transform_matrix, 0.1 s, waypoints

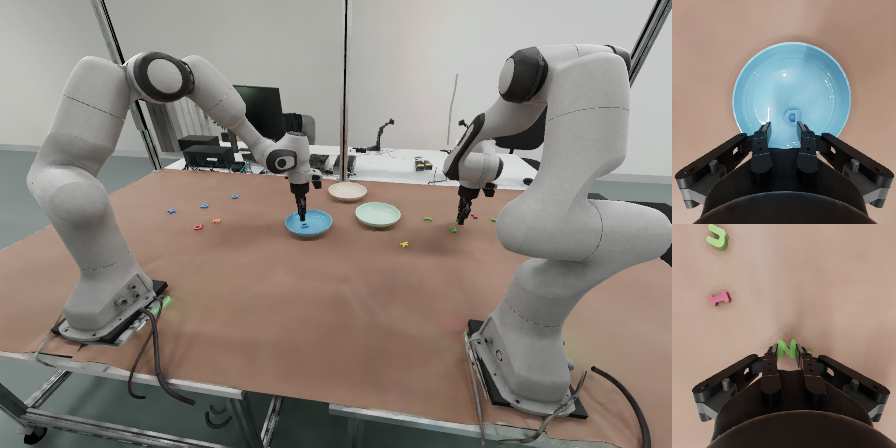R 585 -530 44, 1 0 -100, -99 10 0, 27. L 485 126 57, 0 1 -100, -91 -41 0, 40. Camera -470 -168 625, 84 13 -53, 16 -99 0
right matrix: -0.104 -0.995 0.005 0.585 -0.995 0.104 0.004 -0.530 -0.004 -0.005 -1.000 0.044; gripper: 0.027
left matrix: 0.408 -0.913 0.001 0.485 -0.913 -0.408 0.007 0.126 -0.006 -0.004 -1.000 0.057; gripper: 0.040

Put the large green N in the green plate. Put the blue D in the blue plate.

right matrix: -0.107 -0.994 0.002 0.583 -0.994 0.107 0.000 -0.495 0.000 -0.002 -1.000 0.054; gripper: 0.000
left matrix: 0.408 -0.913 -0.005 0.504 -0.913 -0.408 -0.003 0.169 0.001 0.006 -1.000 0.068; gripper: 0.049
